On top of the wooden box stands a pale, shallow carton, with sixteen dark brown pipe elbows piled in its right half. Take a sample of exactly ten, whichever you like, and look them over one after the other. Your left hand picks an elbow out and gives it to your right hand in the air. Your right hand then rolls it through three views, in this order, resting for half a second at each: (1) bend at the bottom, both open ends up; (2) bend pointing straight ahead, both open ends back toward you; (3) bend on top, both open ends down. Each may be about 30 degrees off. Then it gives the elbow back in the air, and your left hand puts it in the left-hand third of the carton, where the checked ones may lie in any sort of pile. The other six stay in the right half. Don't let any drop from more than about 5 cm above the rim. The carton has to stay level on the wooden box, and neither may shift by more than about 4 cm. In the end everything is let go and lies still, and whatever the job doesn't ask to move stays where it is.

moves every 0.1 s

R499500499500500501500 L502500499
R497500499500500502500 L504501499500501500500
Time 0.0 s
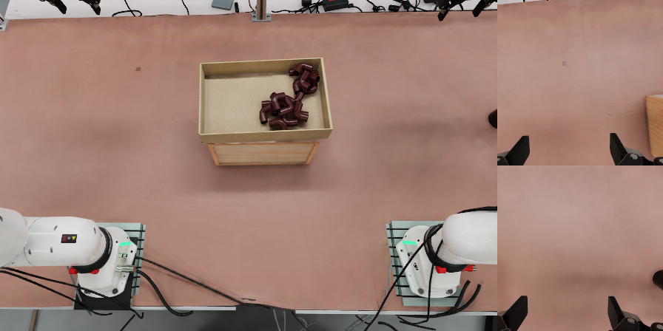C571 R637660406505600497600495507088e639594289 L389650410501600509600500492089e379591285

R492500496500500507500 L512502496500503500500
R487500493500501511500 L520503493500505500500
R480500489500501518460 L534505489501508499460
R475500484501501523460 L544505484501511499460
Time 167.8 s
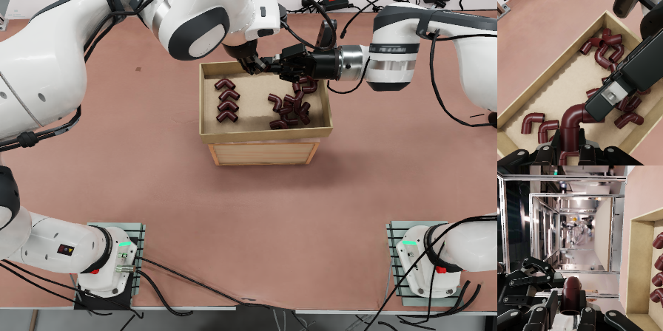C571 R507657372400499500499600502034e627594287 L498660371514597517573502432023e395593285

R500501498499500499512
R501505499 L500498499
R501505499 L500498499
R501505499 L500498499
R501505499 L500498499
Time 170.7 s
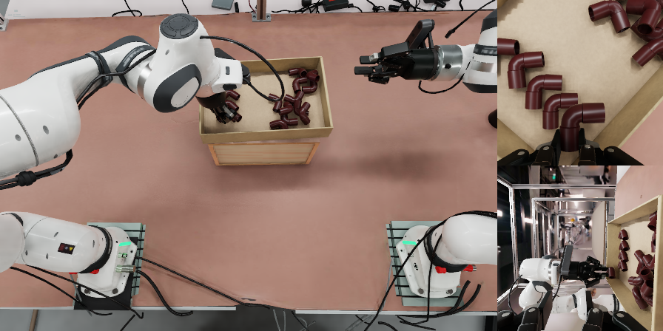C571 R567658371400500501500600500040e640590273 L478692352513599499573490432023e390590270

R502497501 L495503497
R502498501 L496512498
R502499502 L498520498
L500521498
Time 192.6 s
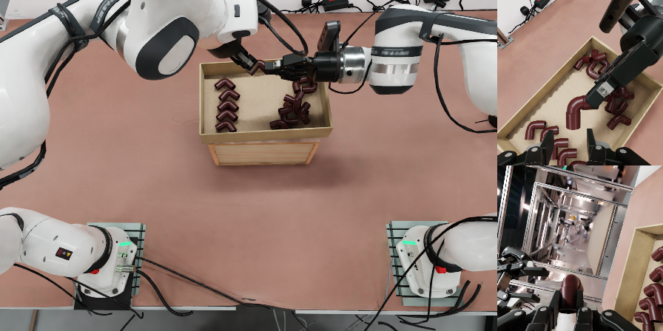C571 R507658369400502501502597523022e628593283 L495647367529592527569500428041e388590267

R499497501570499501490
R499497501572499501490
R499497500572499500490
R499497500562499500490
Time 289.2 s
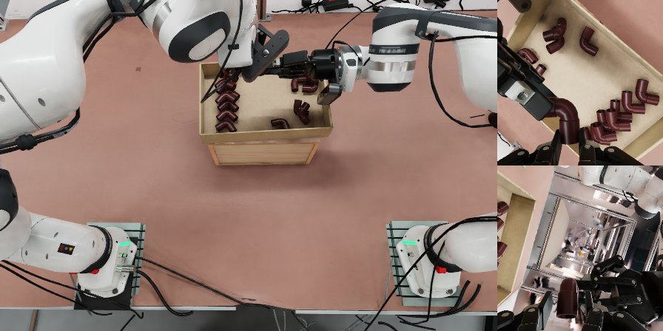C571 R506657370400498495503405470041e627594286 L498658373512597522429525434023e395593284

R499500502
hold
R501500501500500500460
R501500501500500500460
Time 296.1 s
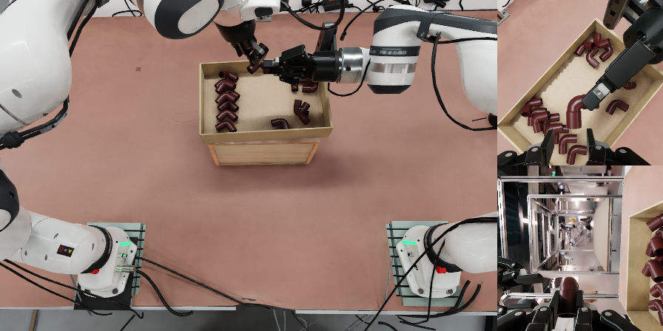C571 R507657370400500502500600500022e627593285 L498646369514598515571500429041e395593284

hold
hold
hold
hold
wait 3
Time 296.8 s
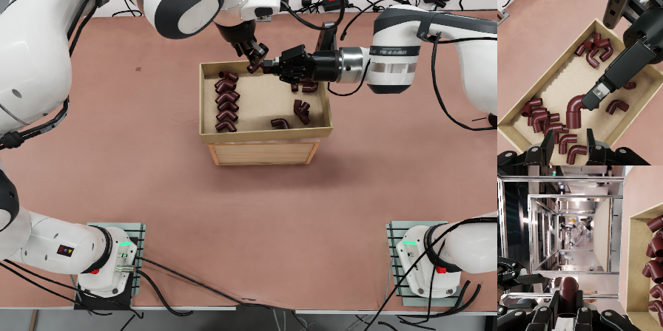C571 R507657371400500501500600500022e627593285 L498646369514598515571500429041e395593284

R499501500511499500490
R499501500523499500490
R499501500542499500490
R499502500557499500490
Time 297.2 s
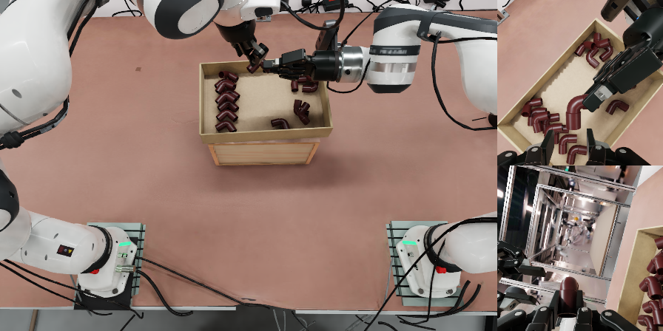C571 R507657370400500501500596529022e627593285 L498646369514598515571500429041e395593284

R499502500566499500490
R499501500570499500490
R499501501572499500490
R499501501572500500490
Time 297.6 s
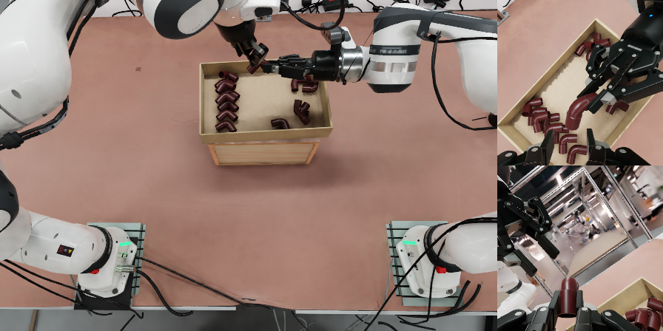C571 R507657370400499501500551586022e627593285 L497646369514598515571501429041e395593284

R499501501562500500490
R499501500551500500490
R500501500531500500490
R500501501516500500490
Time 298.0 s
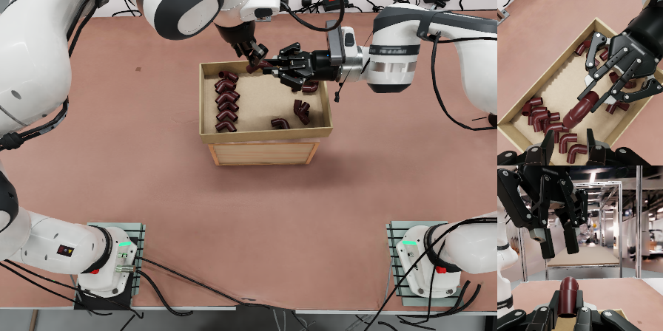C571 R506657370400499500500503600022e627593285 L497646369514598515571501429041e395593283

R500501501506500499490
hold
hold
hold
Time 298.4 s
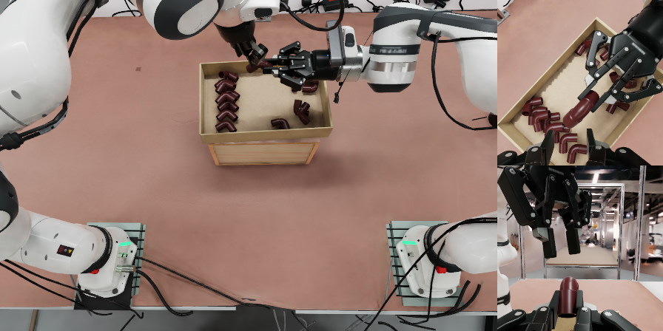C571 R506657371400499500500500600022e627593285 L497646369514598515571501429041e395593283

R500502500
hold
hold
hold
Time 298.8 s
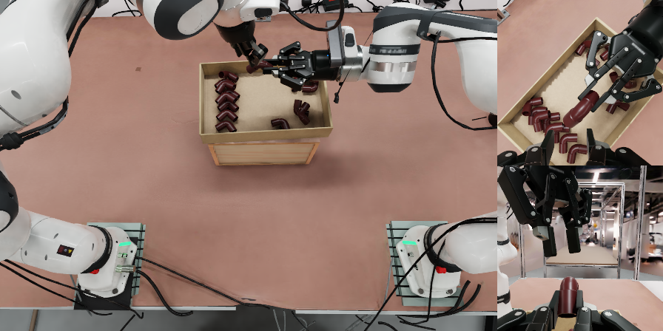C571 R506657371400500500500499600022e627593285 L497646369514598515571501429041e395593283

hold
hold
hold
R500500500489500500490
R500500500478500500490
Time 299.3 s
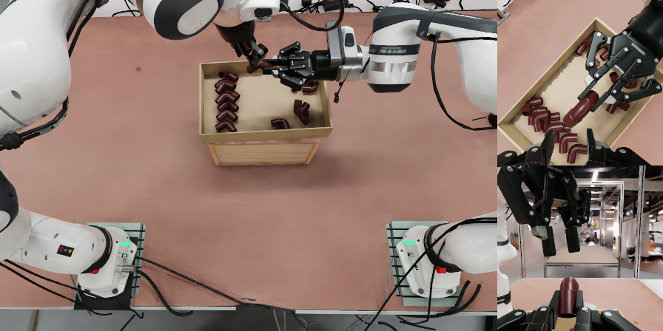C571 R506657371400500500500501600022e627593285 L497646369514598515571501429041e395593283

R500500500457500500490
R500500500441500500490
R500500500431500500490
R500500500427500500490
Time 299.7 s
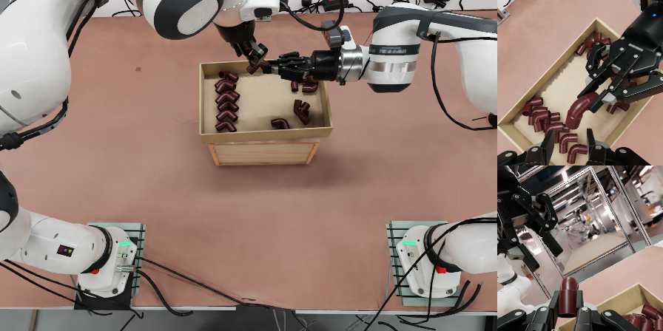C571 R506657370400500500501558582022e627593285 L497646369514598515571501429041e394593283

R500500501426500500490 L500504501502501498500
R500500501425500500490 L501507501504501497500
R500500501436500500490 L501515500506502495500
R500500501447500500490 L500521498507502493500
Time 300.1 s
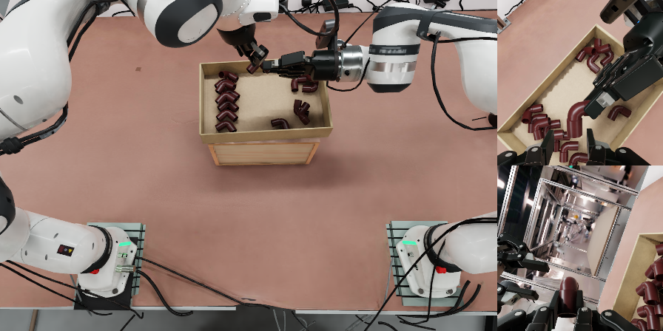C571 R506657370400501500501597524022e627593285 L499648370518596520570501428041e394592281

R500501501466500501490 L498520497507502493500
R500501501481500501490 L496518496507501494500
R500501501491500501490 L495510496504500496500
R500501501494500501490 L496504495
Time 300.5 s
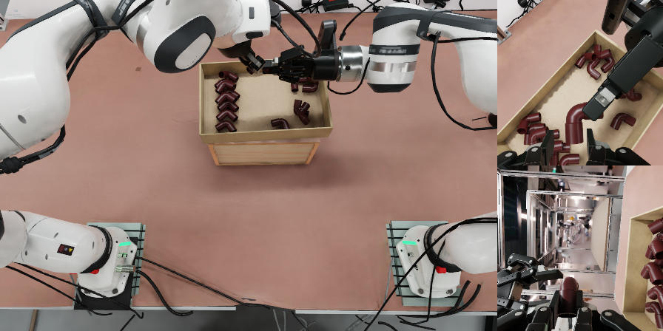C571 R506657370400501500501600504022e627593285 L498654371524594526569502428041e392591275

R500501501496500501490 L498500495
R500501501496500501490 L500498496
L502498497
L503499497
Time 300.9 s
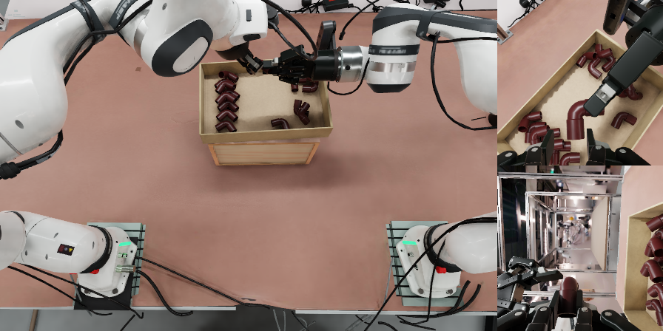C571 R506658370400501500501600501022e627594285 L498654370524593526570502428041e391591273

L503502498
R500498501 L503504500
R500497501 L505511502
R500497501 L506518504
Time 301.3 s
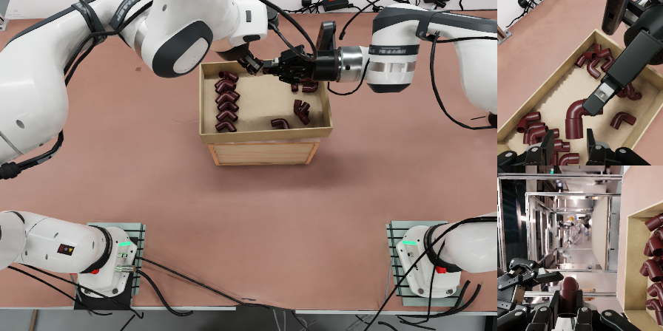C571 R506658370400501500501600500022e627594285 L498654370525593526569501428041e391591273

R499498501 L507519504
L508517505
L508512505
L508508505
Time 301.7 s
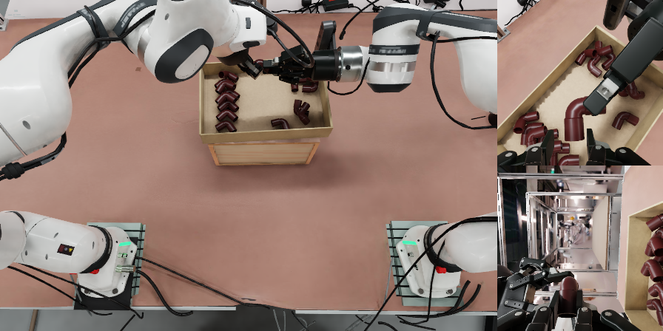C571 R506658370400501500501600501022e627594285 L498658370525593526569501428041e391591273

L508506505
L508505505
L508505505500501500460
L508505505500501500460
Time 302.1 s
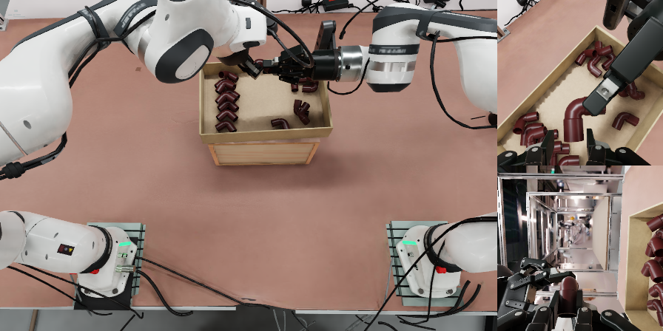C571 R506658371400500500500600500022e627594286 L498659370526593526569501428033e391591273

L508504504500501501460
L505503504500501501476
R500498498 L505502504500500501478
R499496497 L504501503500500501478
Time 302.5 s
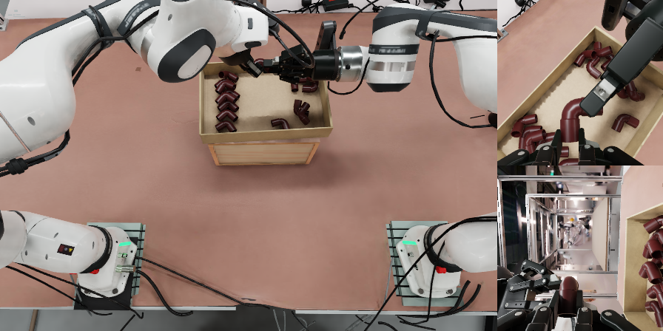C571 R507658372400501501501600500022e627594286 L499660371526593526569501427023e392591275

R498496496 L503500501500500501478
R497496495 L502500500
R497496494 L502500499
R497496494 L502500499
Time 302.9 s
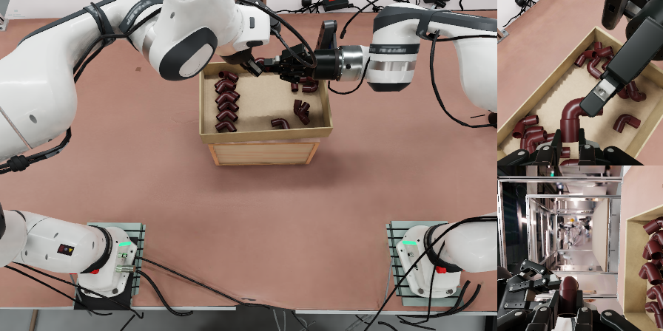C571 R507658372400501501501600500022e627594286 L499659371525593526568502427023e392591276

R497497494 L502501499
R497497494 L502501499
R497497494 L502501499
R497497495 L502501500
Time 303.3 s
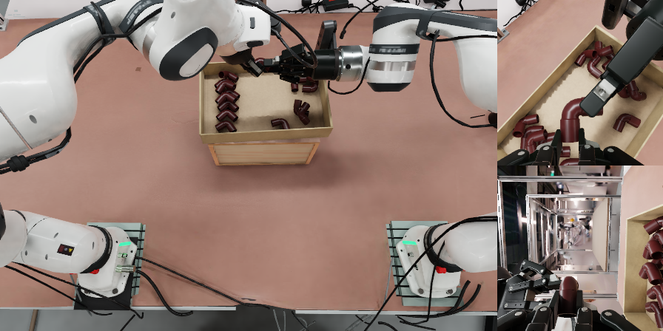C571 R507658372400501501501600500022e627594286 L499659371524594526569502427023e392591276

R498497495 L503501500
R498497495 L503501500
R498497495 L503501500
R498497495 L503501500
R498497495 L503501500
R498497495 L503501500
R498497495 L503501500
R498497495 L503501500
R498497495 L503501500
R498497495 L503501500
R499498498 L501500500
R500500500 L500500500500500500490
R500500500500500500518
R500500500500500500518
R500500500500500500518
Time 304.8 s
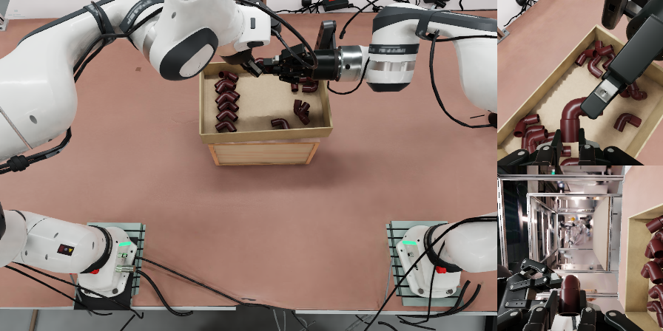C571 R506657371400500500500600500034e627594286 L499660371524594526568503427023e392591276

R501502502500501500511
R506506507 L499498500
R508506509 L498497499
R508506509 L498498499
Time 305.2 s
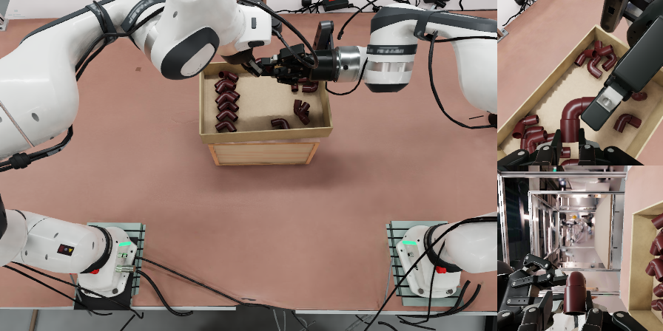C571 R505657370400499499499600500040e627594286 L499660372524594525568503427023e392591277

R508507508 L498498499
R506506505 L498498499
R504505502 L498498499
R501503500 L498498499
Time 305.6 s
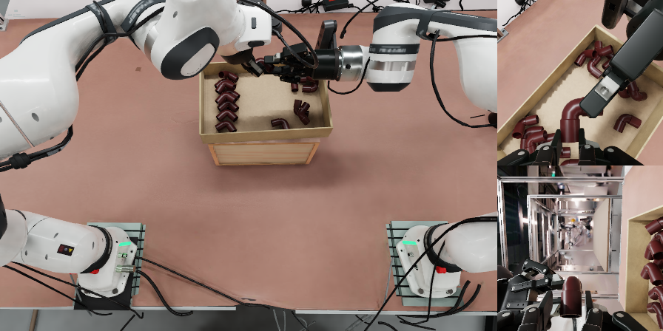C571 R507658372400500501500600500040e627594286 L499660372524594526568502427023e392591277

R501502499 L498498499
R502501499 L498498498
R514500499 L498498498
R526500499 L498498498
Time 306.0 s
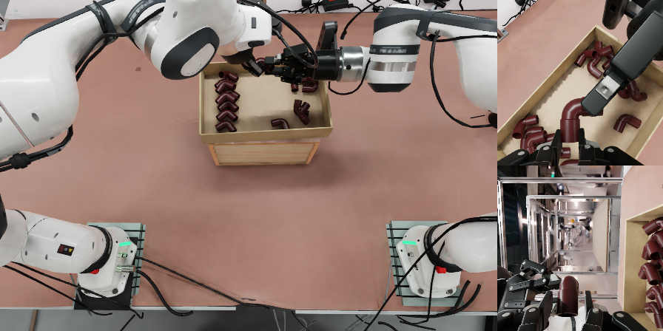C571 R508659373400500502500600500040e628594286 L499660372524594526568502427023e392591277

R545498498 L494501497
R560496495 L490504496501499500490
R576495491501497499500 L473518490503498500490
R586494488501497498500 L456532485505497501490
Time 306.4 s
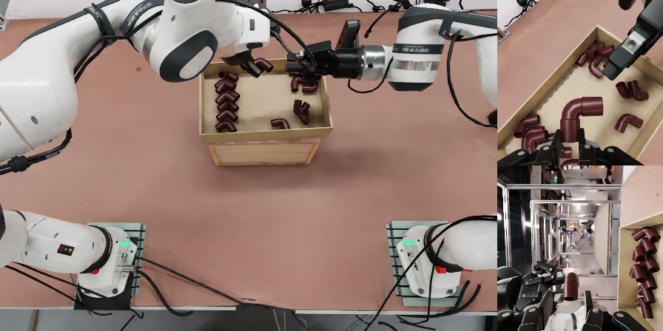C571 R522659375400499504499600500040e631593284 L499660372524593527569503427023e392591276

R593494487500497498500 L439550478506496501490
R595494485499497498500 L427561473508496502490
R590495484498497498500 L429563474508497502490
R583496485498497498500 L436562476508498502490
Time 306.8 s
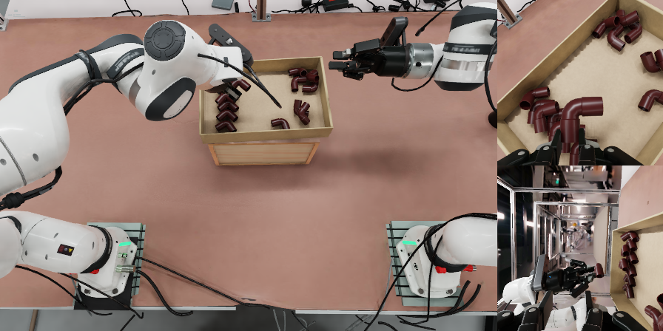C571 R550659375400499504499600502040e637591276 L484676367522592533572508431023e388590263

R560497485498496498500 L456544482505499501490
R539497486497496498500 L473528488503500501490
R518499486497496498500 L487512493
R505499486497495498500 L494503497
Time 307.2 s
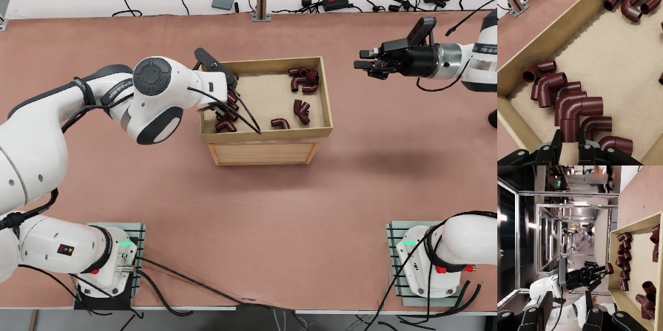C571 R567658375400498505498600503040e640590274 L474688364520590537573511433023e386590256

R500499486497495498500 L496500498
R500499487498495498500 L497499498
R500500487498496497500 L496500497
R500500487498496497500 L496500497
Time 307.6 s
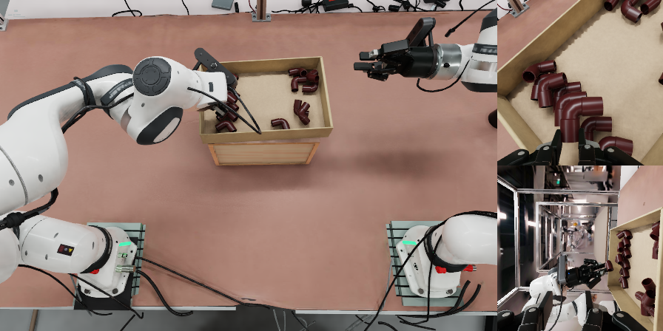C571 R567658373400499503499600502040e640590274 L474688364520590538573511433023e386590256

R501498490498497498500 L496503497
R501497493 L497506498
R501498496 L497514498
R501500498 L499521499
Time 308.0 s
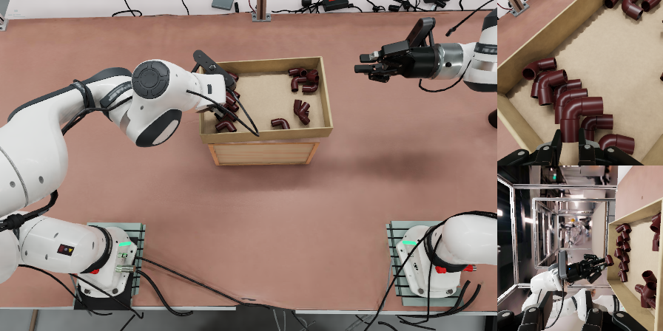C571 R566657371400500501500600501040e640590272 L473690363521590538573511433023e386590256

L500522499
R501501501 L501520500
R501501502 L503515502
R501500502 L504510503
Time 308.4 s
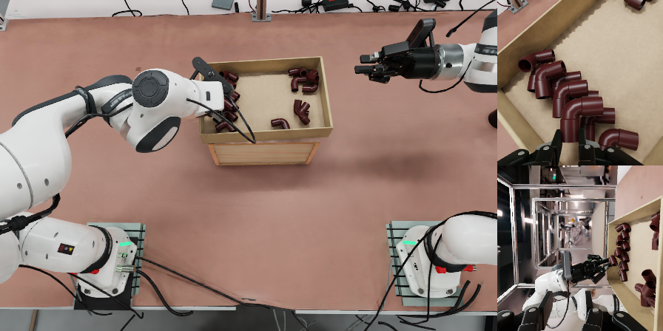C571 R567658371400500501501600500040e640590272 L471693362520590538573512433023e386590256

L505508503499501500514
L506507503499501500513
L506507503499501500513
L506507503499501500508
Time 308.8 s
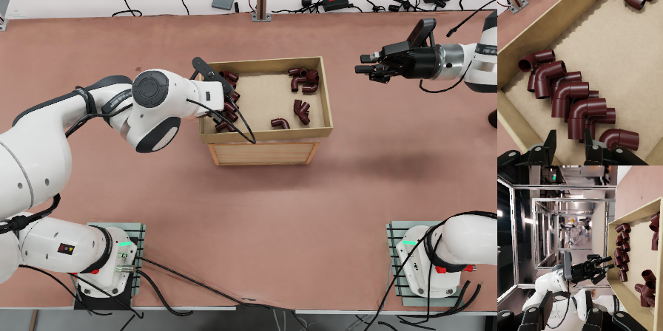C571 R567658371400500501500600500040e640590272 L472694362521590538573512433036e387590256

L506507503
L505506503
L504503504
L503500503
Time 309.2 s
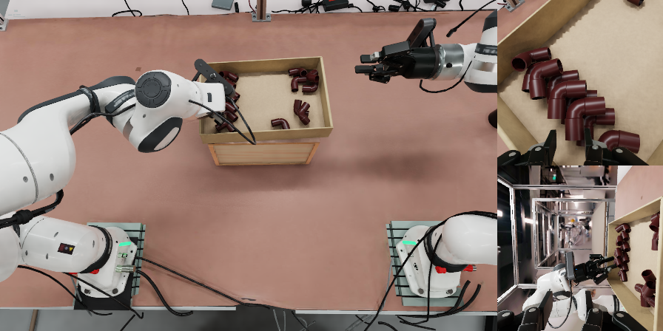C571 R567658371400500501500600500040e640590272 L472696362521590537572511432036e387590258

L502497503
L501497501
L500498500
L499498499
